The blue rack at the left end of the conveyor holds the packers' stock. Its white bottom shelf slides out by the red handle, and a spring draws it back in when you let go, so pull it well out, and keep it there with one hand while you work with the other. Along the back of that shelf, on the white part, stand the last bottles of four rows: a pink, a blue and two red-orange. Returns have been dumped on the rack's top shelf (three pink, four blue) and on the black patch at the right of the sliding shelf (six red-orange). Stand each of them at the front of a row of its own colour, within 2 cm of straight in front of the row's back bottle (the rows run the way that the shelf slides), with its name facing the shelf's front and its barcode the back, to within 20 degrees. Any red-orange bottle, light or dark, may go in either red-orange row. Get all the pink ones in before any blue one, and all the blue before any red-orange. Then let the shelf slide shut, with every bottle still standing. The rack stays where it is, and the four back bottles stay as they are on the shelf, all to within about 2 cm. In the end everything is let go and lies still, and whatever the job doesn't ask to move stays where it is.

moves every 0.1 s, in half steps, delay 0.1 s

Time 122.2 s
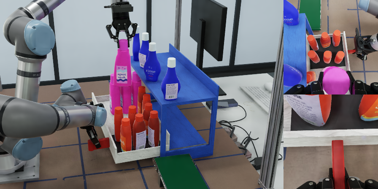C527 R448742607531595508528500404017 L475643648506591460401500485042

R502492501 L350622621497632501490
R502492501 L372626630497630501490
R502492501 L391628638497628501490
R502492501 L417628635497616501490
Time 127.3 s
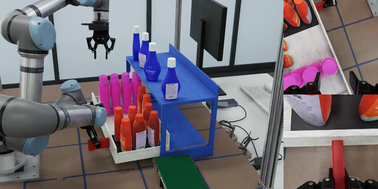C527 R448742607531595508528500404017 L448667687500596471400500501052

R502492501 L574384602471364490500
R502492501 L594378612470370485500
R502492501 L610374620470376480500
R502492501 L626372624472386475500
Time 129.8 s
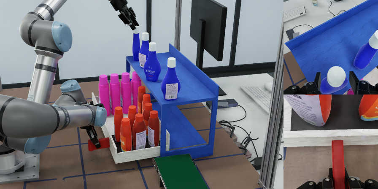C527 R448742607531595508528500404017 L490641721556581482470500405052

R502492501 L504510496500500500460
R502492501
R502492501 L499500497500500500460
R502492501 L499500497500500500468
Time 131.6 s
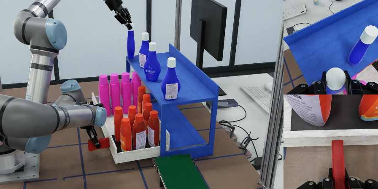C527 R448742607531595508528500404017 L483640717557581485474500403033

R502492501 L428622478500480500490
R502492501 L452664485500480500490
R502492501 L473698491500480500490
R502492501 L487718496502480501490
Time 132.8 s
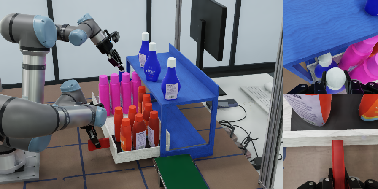C527 R448742607531595508528500404017 L472693714559581496493500400033

R502492501 L499512502
R502492501 L501506503
R502492501 L501504503
R502492501
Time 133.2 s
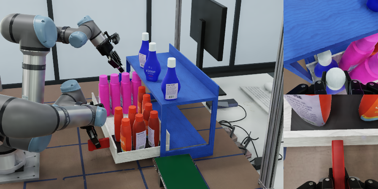C527 R448742607531595508528500404017 L472695714559581496494500400032

R502492501
R502492501
R502492501
R502492501
R502492501
R502492501
R502492501
R502492501
R502492501 L508514502
R502492501 L518528504
R502492501 L520544505
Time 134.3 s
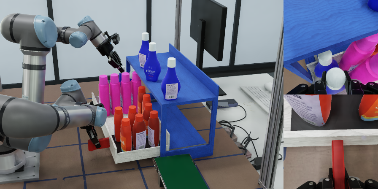C527 R448742607531595508528500404017 L473695715559581496494500400032

R502492501 L518556504
R502492501 L513556502
R502492501 L508550502
R502492501 L504538500500500500514
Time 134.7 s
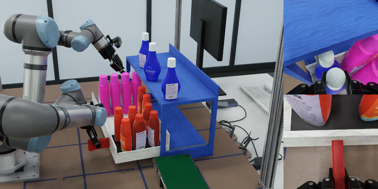C527 R448742607531595508528500404017 L475701715559581496494500400032

R502492501 L503526499500500500511
R502492501 L501518498500500500511
R502492501 L500512500500500500511
R502492501 L500508500500500500511
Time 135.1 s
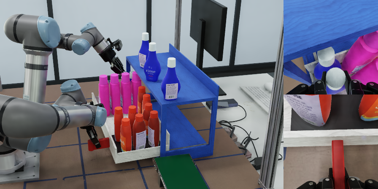C527 R448742607531595508528500404017 L475704715559581497494500400039

R502492501 L498506499
R502492501 L498506499
R502492501 L498504499
R502492501
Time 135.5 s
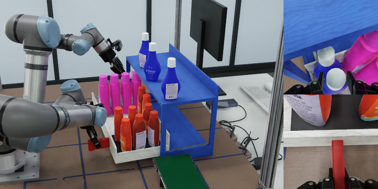C527 R448742607531595508528500404017 L475704715559581497494500400043

R502492501
R502492501
R502492501
R502492501
R502492501 L492480498
R502492501 L484460496
R502492501 L480428486499502502500
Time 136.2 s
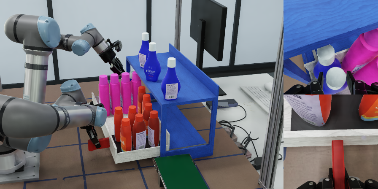C527 R448742607531595508528500404017 L475705715559581496494500400043

R502492501 L479398476500506504500
R502492501 L491372442501512507508
R502492501 L502354411501518512508
R502492501 L519350377502524514508
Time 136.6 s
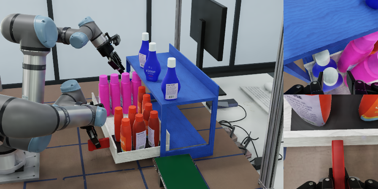C527 R448742607531595508528500404017 L473694712557582495491500400043

R502492501 L531350350504528515508
R502492501 L540358332504530515500
R502492501 L546366319504530515500
R502492501 L551374313505530516500
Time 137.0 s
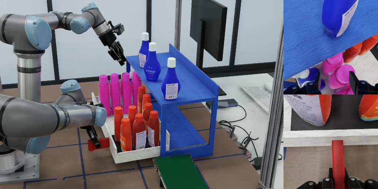C527 R448742607531595508528500404017 L476677696551585490481500402051

R502492501 L556378309505532516500
R502492501 L559382306505532516500
R502492501 L564386306505532516500
R502492501 L570388307506534514500
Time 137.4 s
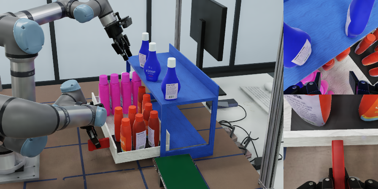C527 R448742607531595508528500404017 L483663674544589485468500405051

R502492501 L575390307508534515500
R502492501 L583394311508534515500
R502492501 L590396312508536515500
R502492501 L600404318509536513500
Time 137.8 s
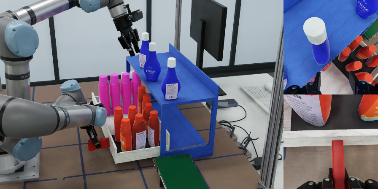C527 R448742607531595508528500404017 L492650651536592482455500411051

R502492501 L610406320509538513500
R502492501 L619412325509540513500
R502492501 L629416328511540514500
R502492501 L627428340510538512500
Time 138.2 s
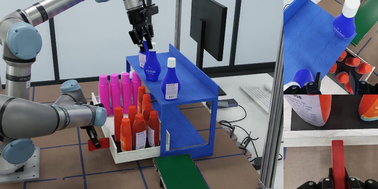C527 R448742607531595508528500404017 L505639630527594480442500419051

R502492501 L626440351510536512500
R502492501 L604466378509530509500
R502492501 L584488404508524506500
R502492501 L555500436504516504500
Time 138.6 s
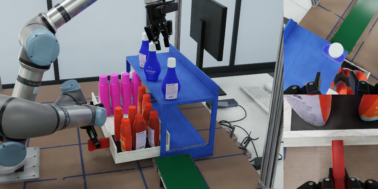C527 R448742607531595508528500404017 L520631613520596480430500428051

R502492501 L533504461504508502500
R502492501 L518502478
R502492501 L508500488
R502492501 L504498493
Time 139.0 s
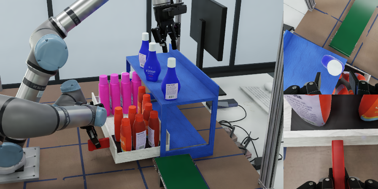C527 R448742607531595508528500404017 L525631607518597481427500432051

R502492501 L500498496
R502492501
R502492501
R502492501
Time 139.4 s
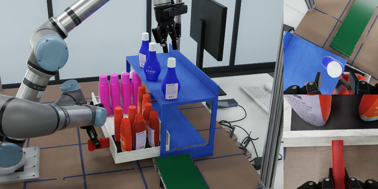C527 R448742607531595508528500404017 L526631606518597481427500432051

R502492501
R502492501
R502492501 L501520498
R502492501 L505538494
R502492501 L509560491
R502492501 L513576488
R502492501 L511576487
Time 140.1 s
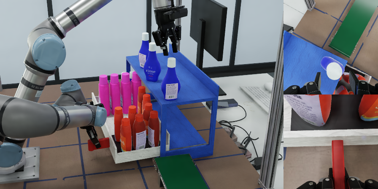C527 R448742607531595508528500404017 L526635605518597481427500432051

R502492501 L510570489
R502492501 L506548492500500500460
R502492501 L504526496500500500460
R502492501 L503512499500500500460
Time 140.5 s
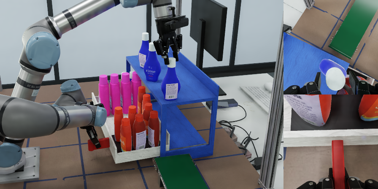C527 R448742607531595508528500404017 L527643604518597481427500432051

R502492501 L502504501
R502492501 L502502501500500500460
R502492501 L500500500500500500468
R502492501 L500500500500500500468
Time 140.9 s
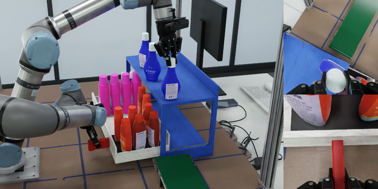C527 R448742607531595508528500404017 L527644604517597481427500432032

R502492501 L500500500500500500468
R502492501
R502492501
R502492501 L500492500
R502492501 L500482500
R502492501 L487472513500496500490
R502492501 L472466524500492500490
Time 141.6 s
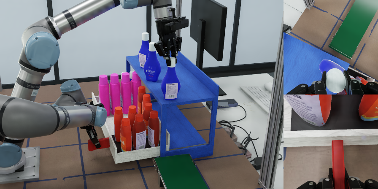C527 R448742607531595508528500404017 L527643604518597481427500432032

R502492501 L441464555500482500490
R502492501 L410460582500472500490
R502492501 L380462610500462500490
R502492501 L362466632500454500490
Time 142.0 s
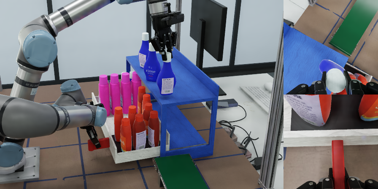C527 R448742607531595508528500404017 L521640610518597482431500427032

R502492501 L353472650500448500490
R502492501 L349476662500444500490
R502492501 L355482669500442500490
R502492501 L359486673500440500490
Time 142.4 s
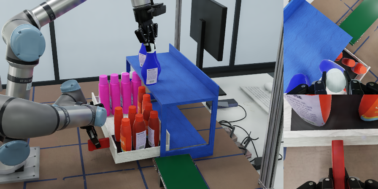C527 R448742607531595508528500404017 L505636627522597486447500415032

R502492501 L369494680500438500490
R502492501 L374498688501438498490
R502492501 L384506695501436498490
R502492501 L392512701501434498490
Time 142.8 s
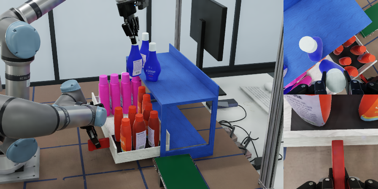C527 R448742607531595508528500404017 L489635649524597492470500404032

R502492501 L401522706500430500490
R502492501 L408532709500428500490
R502492501 L416550708500426500490
R502492501 L420568708500424500490
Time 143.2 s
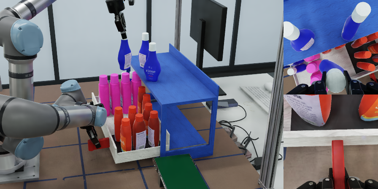C527 R448742607531595508528500404017 L477637673526597500499500400032

R502492501 L426590691500424500490
R502492501 L432610676500424500490
R502492501 L439638648500424500490
R502492501 L446664625500424500490
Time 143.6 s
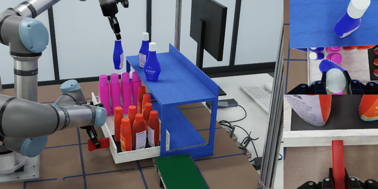C527 R448742607531595508528500404017 L468647696525597508530500404032

R502492501 L457686595500426500490
R502492501 L464702572500430500490
R502492501 L472704546500438500490
R502492501 L478704529500444500490
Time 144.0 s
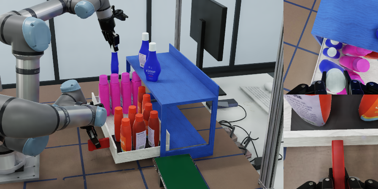C527 R448742607531595508528500404017 L463668709521597515557500418032

R502492501 L486676515500458500490
R502492501 L492650507500470500490
R502492501 L496602503500482500490
R502492501 L497564501500490500490
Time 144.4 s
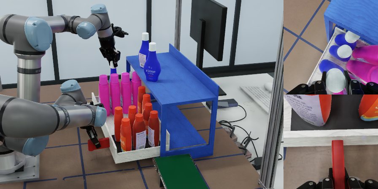C527 R448742607531595508528500404017 L461690712518597519572500430032

R502492501 L500536500
R502492501 L500518500
R502492501 L500510500
R502492501 L500504500
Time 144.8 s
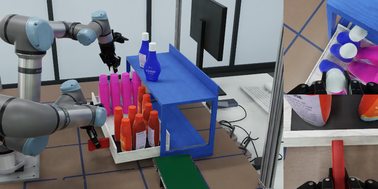C527 R448742607531595508528500404017 L460695712517597519574500433032

R502492501
R502492501
R502492501
R502492501
R502492501 L510514503
R502492501 L520528505
R502492501 L521542506
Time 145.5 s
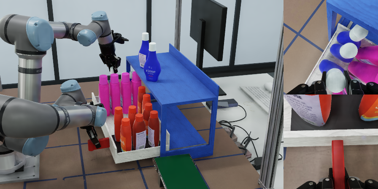C527 R448742607531595508528500404017 L461696712517597519574500433032

R502492501 L520552505
R502492501 L513550502
R502492501 L506546501
R502492501 L504534500500500500514
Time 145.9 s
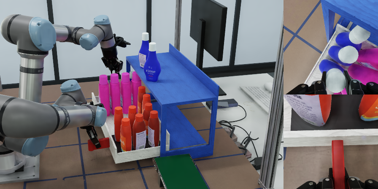C527 R448742607531595508528500404017 L463702713517597519574500433032

R502492501 L502524501500500500511
R502492501 L500514500500500500511
R502492501 L500508500500500500511
R502492501 L500504500500500500511
